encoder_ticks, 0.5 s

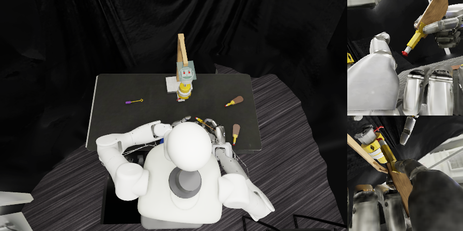R joints -19 -45 69 113 -94 -38 23, 362 -111 218, 49 87 -1, -81 45 -38, 6, tips -36 -94 194, -34 -105 195, -17 -80 100, 3 -81 93, 21 -87 83. L joints 41 -37 9 91 26 14 -14, 372 -55 183, 16 -81 56, -1 -57 -82, 91, tips -49 54 200, -50 161 198, -13 80 100, 8 81 93, 26 87 83. Camera 1 43 1275, 35 2 -94, 9 -100 1
1836,1536,2832,3330,982,1616,2309,6,-36,-94,194,-34,-105,195,-17,-80,100,3,-81,93,21,-87,83,2510,1623,2152,3083,2348,2205,1892,91,-49,54,200,-50,161,198,-13,80,100,8,81,93,26,87,83

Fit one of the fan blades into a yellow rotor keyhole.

1836,1536,2832,3330,982,1616,2309,0,-36,-94,194,-34,-105,195,-17,-80,100,3,-81,93,21,-87,83,2506,1596,2178,3111,2409,2172,1878,94,-49,54,200,-50,161,198,-13,80,100,8,81,93,26,87,83
